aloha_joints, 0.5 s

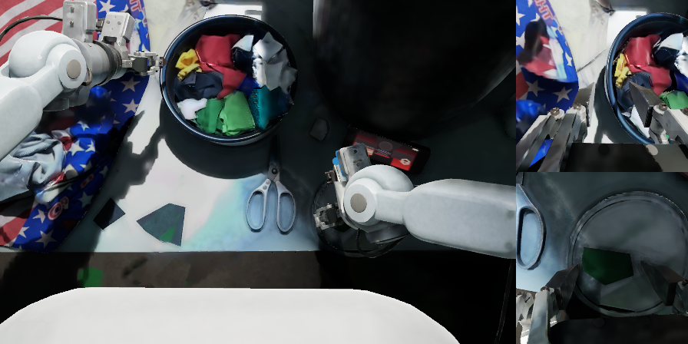R joints -14 51 -76 87 107 -22 40, 350 -166 18, 14 3 -99, 27 -96 0, 76. L joints 18 -49 43 -68 -88 31 -8, 603 181 134, 44 -33 -84, -21 -94 26, 42. Camera 87 -10 1174, 29 0 -96, 1 -100 0
[0.307, -0.850, 0.751, -1.184, -1.528, 0.537, -0.140, 0.41, -0.241, 0.884, -1.327, 1.514, 1.869, -0.392, 0.705, 0.75]

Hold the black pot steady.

[0.295, -0.961, 0.781, -1.007, -1.481, 0.501, -0.066, 0.40, -0.180, 0.866, -1.280, 1.657, 1.928, -0.392, 0.843, 0.76]
